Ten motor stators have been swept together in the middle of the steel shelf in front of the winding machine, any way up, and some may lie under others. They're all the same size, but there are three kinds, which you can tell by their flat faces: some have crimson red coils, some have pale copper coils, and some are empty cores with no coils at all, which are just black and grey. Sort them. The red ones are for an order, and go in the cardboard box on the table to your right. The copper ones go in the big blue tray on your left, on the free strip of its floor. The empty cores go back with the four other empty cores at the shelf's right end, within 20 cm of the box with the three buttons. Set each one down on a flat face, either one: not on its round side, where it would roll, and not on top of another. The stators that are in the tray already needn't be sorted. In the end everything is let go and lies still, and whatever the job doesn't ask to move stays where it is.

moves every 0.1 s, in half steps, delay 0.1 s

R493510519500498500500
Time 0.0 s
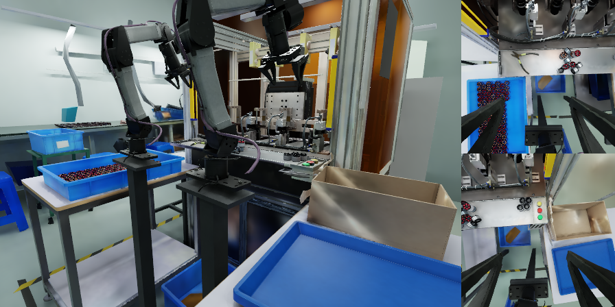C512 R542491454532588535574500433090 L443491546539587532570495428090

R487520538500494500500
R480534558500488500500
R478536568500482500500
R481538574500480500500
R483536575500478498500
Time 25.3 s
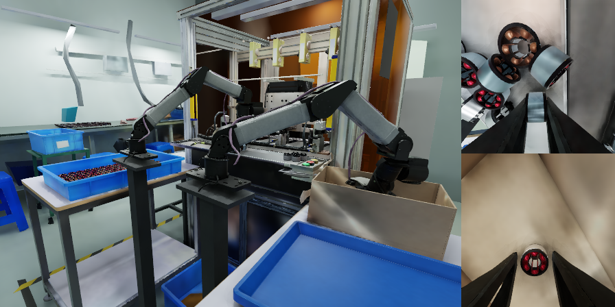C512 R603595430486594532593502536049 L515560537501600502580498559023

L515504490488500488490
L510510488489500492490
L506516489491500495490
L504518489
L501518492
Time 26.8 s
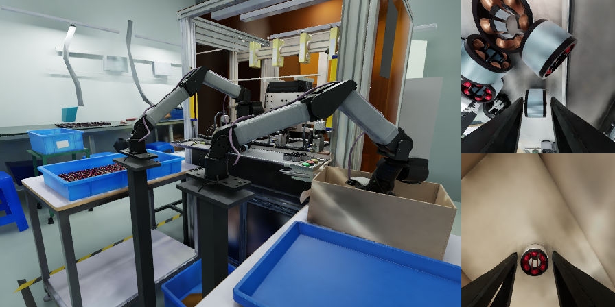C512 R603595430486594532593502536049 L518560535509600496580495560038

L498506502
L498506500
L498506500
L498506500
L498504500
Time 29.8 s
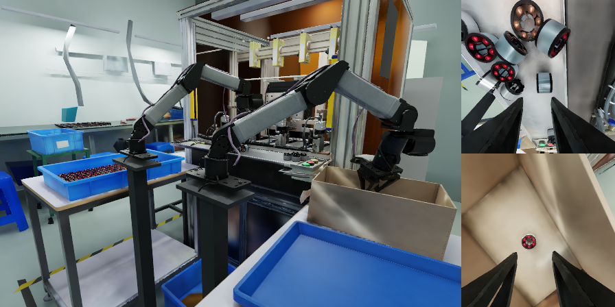C512 R607574430491594532593497536049 L515551531507600498584495554038

R476430500500500512500 L485470494528542500500
R476448500500500512500 L490472497526534496500
R478444499499500510500 L493466497527538494500
R480444499501500510500 L496462499531542491500
R480448499501500510500 L493462497535548491500
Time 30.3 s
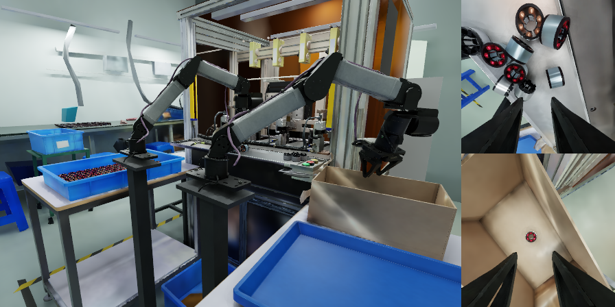C512 R606561430490594532593498536049 L511551527503600506594495534038

R480450501501500510500 L495464497537550491500
R478472499499500510500 L499464496537552491500
R478490499499500510500 L502466500537552491500
R480506499500500512500 L502466500537552491505
R484510500501500510500 L500466500539552490505
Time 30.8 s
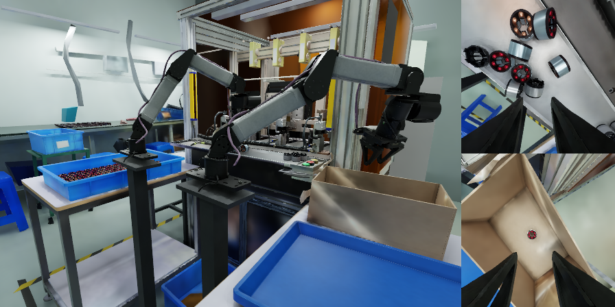C512 R606552430489594532593498536049 L506550524507598520600492504039

R488510500501500508500 L504464501539552490500
R488516500501500508500 L508462503539552490500
R490514499501500508500 L522462515539552488500
R490514501501500506500 L530462524539552488500
R492514501 L535464531539552490505
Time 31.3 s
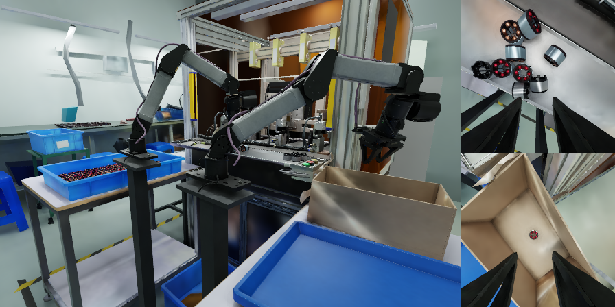C512 R605551430488594532593500536049 L504550522514594531596495472043

R496514501 L535464533539552490505
R498512500 L535462531539552490500
R502508502 L535460531539552488500
R502508502 L539458531541554488500
R502506502 L541458530541554488500
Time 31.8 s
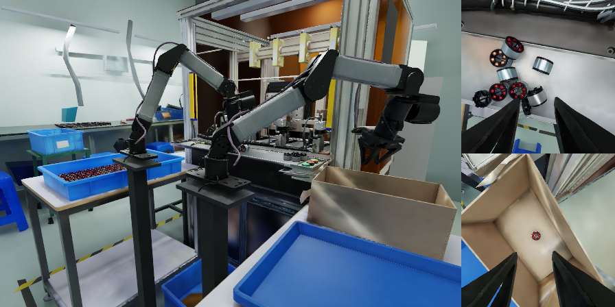C512 R604552430486594532593502536049 L506552527524589539583503444047

R502506502 L541458532540552486500
R502506502 L541458530536548487500
R502506500 L536456527532538485500
R500506500 L534458527528528484500
R500506500 L528462528524520482500
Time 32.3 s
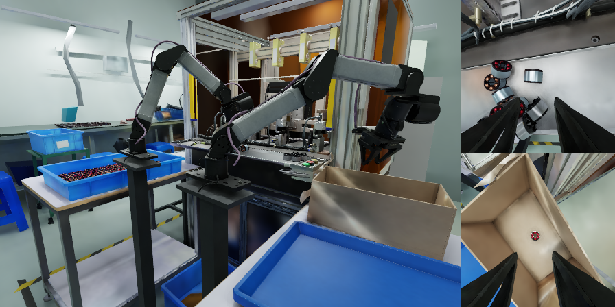C512 R604552430487594533593501536049 L510553530536583542562513423047

R500506500 L524464529522516483500
R498504500 L520464527518512483500
L517462522516508484500
L517462518512504484500
L514462516510502484500
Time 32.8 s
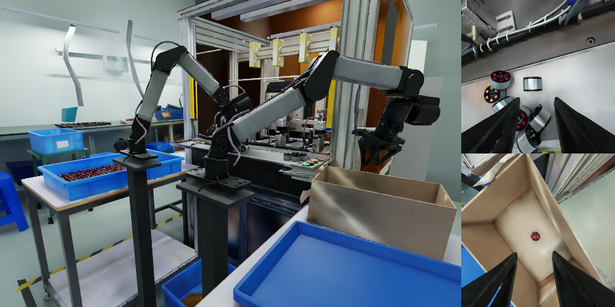C512 R604553430486593533593501536049 L511554532540580543555517418047

L512462514510500484500
L510462515510500486500
L510464515508500487500
L510466513508500487500
L508472511506498489500
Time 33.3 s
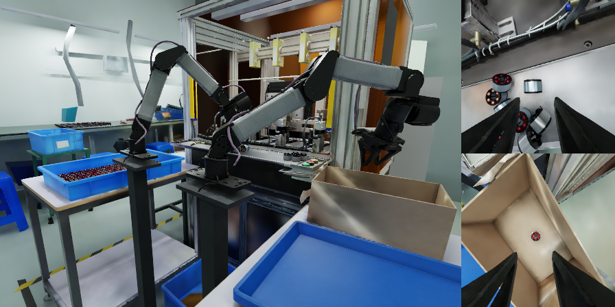C512 R604553430486593533593502536049 L512552533543579544554517418047

L505482507505498493500
L503496504
hold
L498504498
L498506498
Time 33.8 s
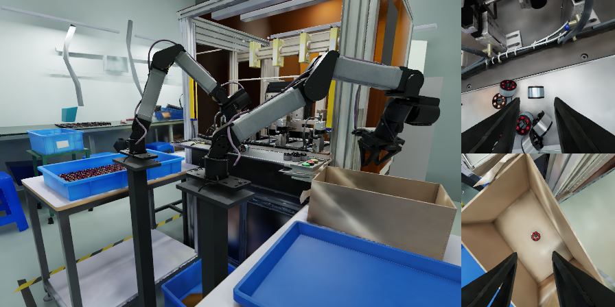C512 R604553430486593533593502536049 L514549534546575547556517419047

L498506498
L498506498
L498504498
L498504498
L498504498
L498504498
L498504498
L498504498
L498504498
L498504498
L498504498
L500504498
L501516504
L502528512
L505542518498498500500
L509548521
L511550517500498498500
L511534508
L513526508
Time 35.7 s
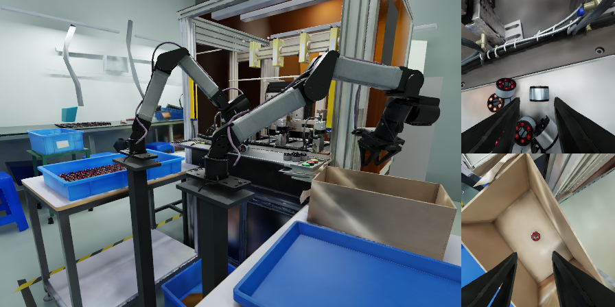C512 R604553430486593533593502536049 L512556537544576548557518420047

L516522510
L514524510
L511530508
L509524507
L509524507
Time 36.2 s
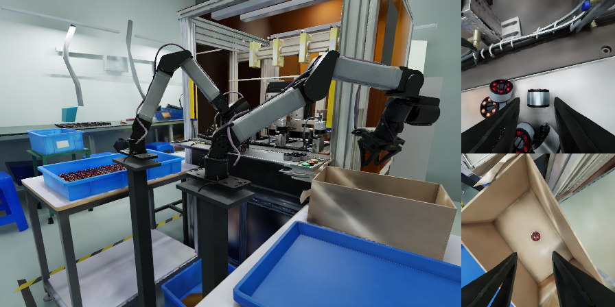C512 R604553430486593533593502536049 L514558538545575548558517420047

L509524507
L509524507
L507522505
L507518503
L508514501
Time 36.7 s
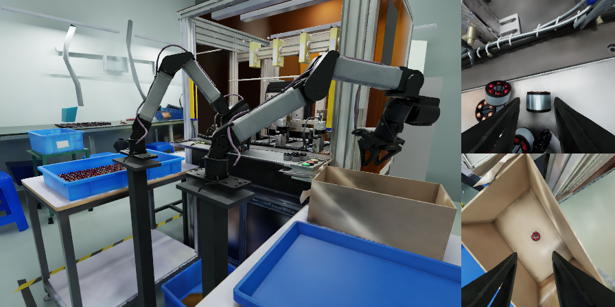C512 R604553430486593533593502536049 L514560539545575549558517420047

L508514501
L506512499
L504506499
L504500499
hold
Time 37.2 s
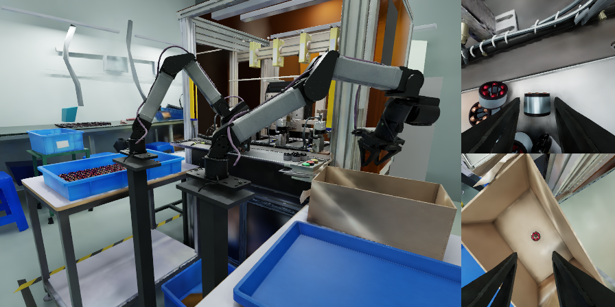C512 R604553430486593533593502536049 L514562539545575548557517420047

hold
hold
hold
L500500500500500500460
L500500500500500500460
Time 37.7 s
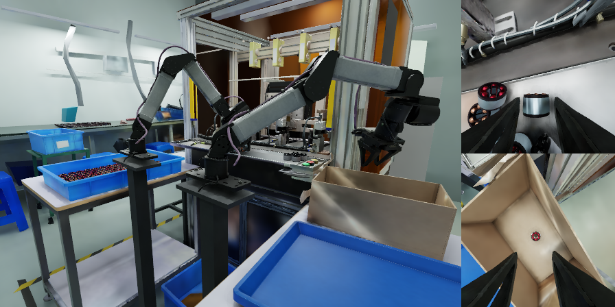C512 R604553430486593533593502536049 L515562539546575548557516419041

L500500500500500500467
L500500500500500500467
L500500500500500500467
L500480500
L500460500
L500434500
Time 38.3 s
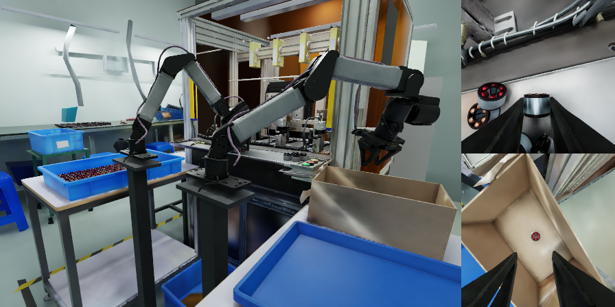C512 R604553430486593533593501536049 L515562539546575548557516419034

L500406500
L504380501
L511362504503500492490
L495368505501496492490
L472386504497494496490
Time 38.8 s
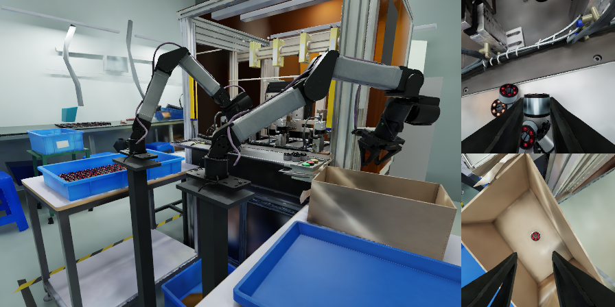C512 R604553430486593533593501536049 L515550539544576547557517419034

L442412503492490497490
L426428503490484497490
L415444502483476494490
L407460500479472495490
L407476498475468496490
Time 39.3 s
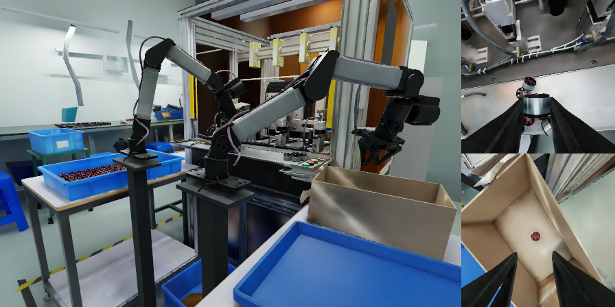C512 R604553430486593533593501536049 L505538541542578547563513423034

L414480494475468496490
L432482492479472495490
L444482490483476494490
L452482491485478494490
L454482493487482494490
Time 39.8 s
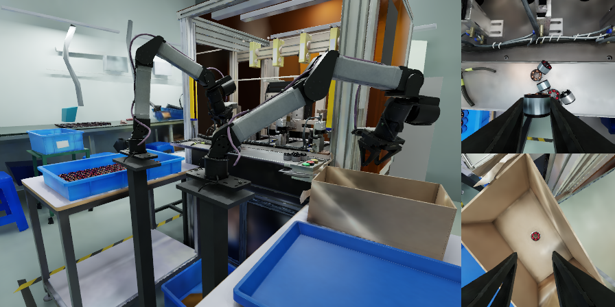C512 R604553430486593533593501536049 L491537540534584543575504434034

L461480496489484494490
L469480494493486495490
L475480494495488495490
L475482494495488495490
L471482494493488495490
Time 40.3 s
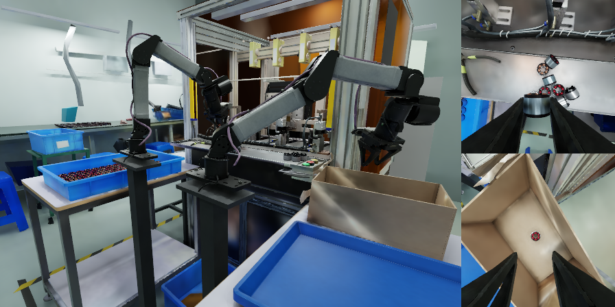C512 R604553430486593533593501536049 L486537540531586541580500439034

L471480496493488495490
L475480496495490497490
L483480492497492496490
L487482492499494496490
L489482494499496496490
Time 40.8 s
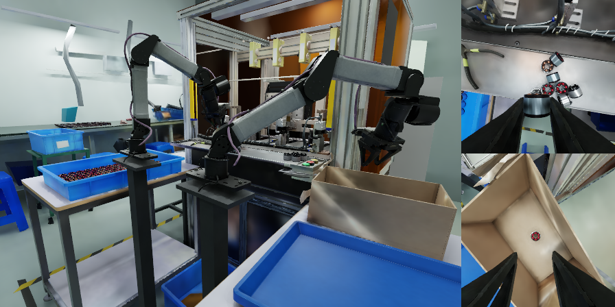C512 R604553430486593533593501536049 L483537540530587540582498443034

L489480494
L491478495
L493482495
L495490497
hold
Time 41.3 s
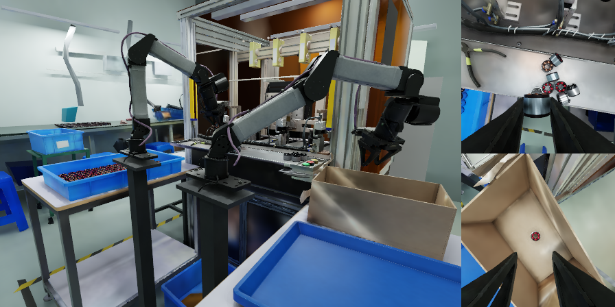C512 R604553430486593533593501536049 L483534540531586540583496444034

L498504498
hold
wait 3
R486488486500502498500 L478504501500498498490
R472474474499502496500 L456508502497494496490
R453462481499508490500 L432508506493484493490
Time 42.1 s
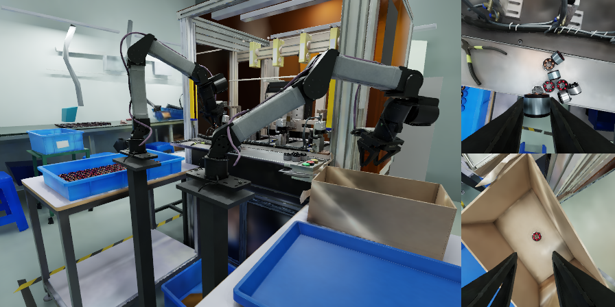C512 R601553429484593533593503536049 L480536539530587540584497445034

R452452491497512482500 L429502510492476487490
R450460515497518478500 L427500511487468482490
R461472534495522477500 L426506507483464480490
R463488552495526477500 L426508507481460481490
R466496560497528478500 L428510505479458481490
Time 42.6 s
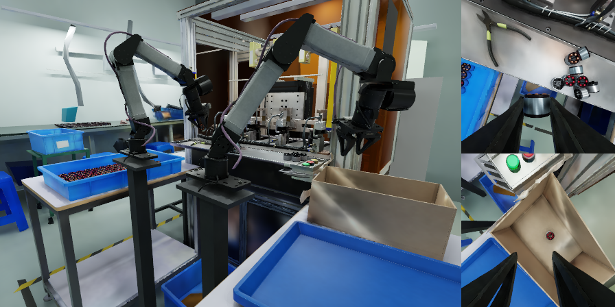C512 R586544429493594533596498528049 L463537540528588539592487463034

R468498559499532480500 L425514501477458481490
R474494558501534480500 L423516499477458479490
R474492558503536481500 L421516498475458479490
R473494563506536483500 L422514495475460481490
R471494565510536484500 L426514495475460481490
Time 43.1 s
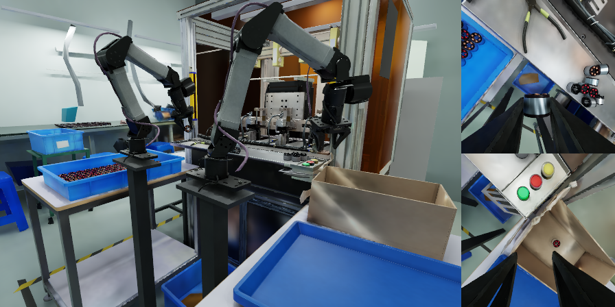C512 R572543442506594533599489513049 L447539541527589537596473496034

R471496565512536488500 L426516493475462481490
R471494567515536490500 L426518491475462479490
R474494569515536492500 L428518490475464479490
R472494571518536495500 L430516488475466479490
R472494571520536497500 L431516488477468479490
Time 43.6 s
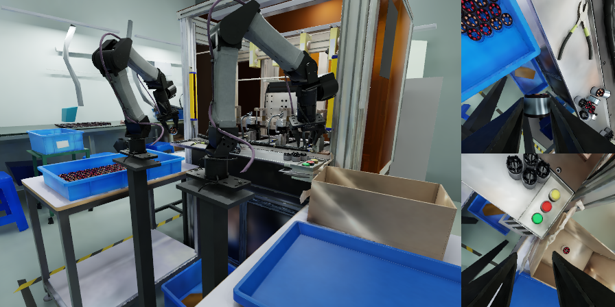C512 R560542455514592537599486496049 L429542542525591533588464531034

R472494571520536501500 L431518486477468479490
R470494573521536503500 L433520482476470477490
R471492575523536505500 L434522479474472477490
R469494575523536507500 L438524477474472477490
R469492575524536511500 L440522477476472475490
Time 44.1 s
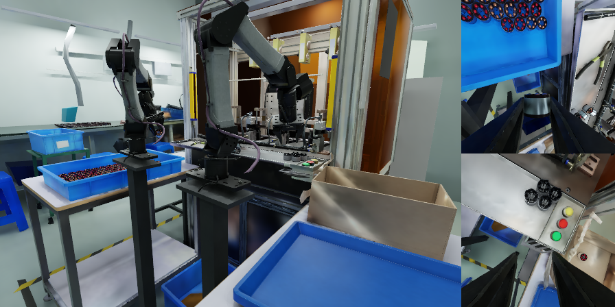C512 R548542469517588544598492480049 L413545541526592529569461561034

R469490577522536513500 L438518479480472475490
R469490579522536515500 L438516479482470476490
R467492580520534515500 L437512481482470476490
R467494580519534517500 L438510479485470478490
R465496580517534520500 L440512475485468478490
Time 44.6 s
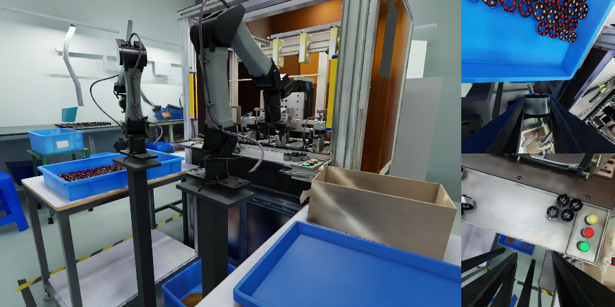C512 R536540483514585550594506465049 L398550537530593523543465583034

R468498582515536522500 L446516463485468478490
R468498586514536524500 L451518455482468476490
R471494591513536522500 L455524452482468476490
R474488597513534522500 L457530452482466476490
R474488599511534523500 L463540455480466477490
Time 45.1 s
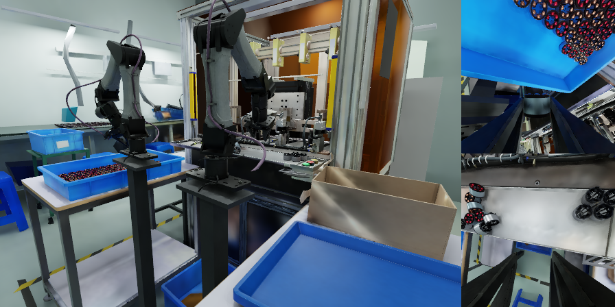C512 R524541496507585552585522452049 L385555529534592522514472595034

R472492599509534523500 L463550457480466477490
R470496597505536521496 L467562466479464481490
R466500596503536522500 L467570470479462483490
R467504594499536522500 L473576480480462485490
R467506592497536523500 L477580483480464485490
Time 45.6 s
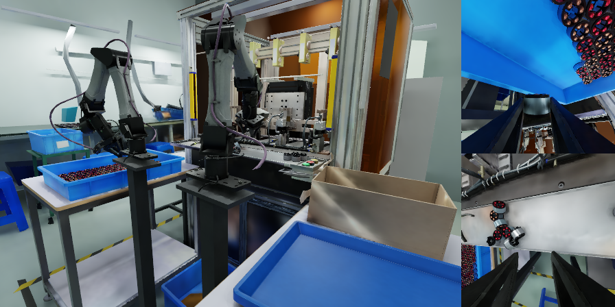C512 R514539513501585553571536440046 L379566522541589520486484598034

R469510590495536521500 L482584488484470488490
R469514590493536519500 L485586492489476492490
R471518589490534518500 L489582496493486495490
R473522589490536518500 L493578497495492497490
R480528586490532514500 L496564499495496497490
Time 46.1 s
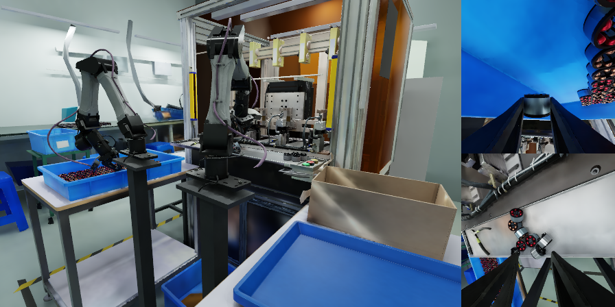C512 R505538530497587550554543428046 L376582521543588520470493595034

R487532579490530512500 L498550498
R495532563491524505500 L500534498
R504534552494518503500 L503520495
R508536543494514499500 L509510495497498492490
R512534543495510497500 L513506494497498490490
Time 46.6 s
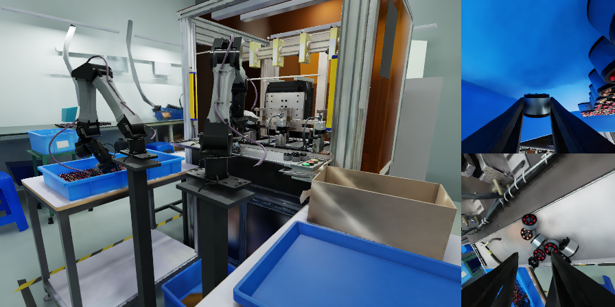C512 R503540542496589546541544420046 L374590521540589521469492595034

R512534543497508496500 L515504492497498490490
R511530533497506496500 L517504491494498489490
R511530531499506494500 L519504491494498489490
R513528530499504494500 L517502491494498489490
R515530532501504494500 L515498492497500492490
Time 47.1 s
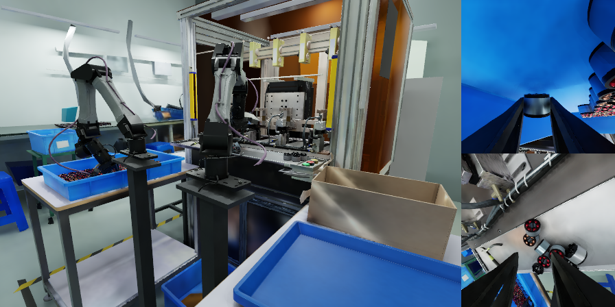C512 R503542546497589545538543418046 L374591521541589521469492595034

R517532534501504494500 L511496494497500494490
R517532530499504494500 L508498497
R516528528501504494500 L506498497500500498516
R515524522501504494500 L504500499500500498516
R515522518501504494500 L502500500500500500514
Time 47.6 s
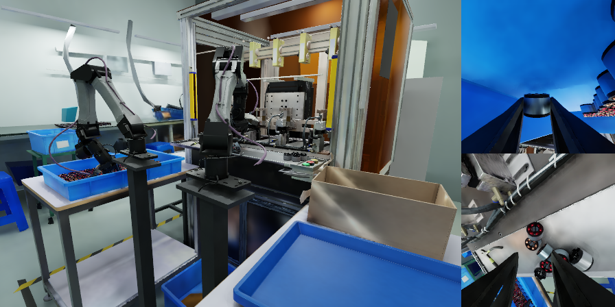C512 R504544549497589545538543418046 L376590521543588520468494595041

R515522518501504494500
R515522518501504494500
R513520518501504494500
R508512515
R506500511
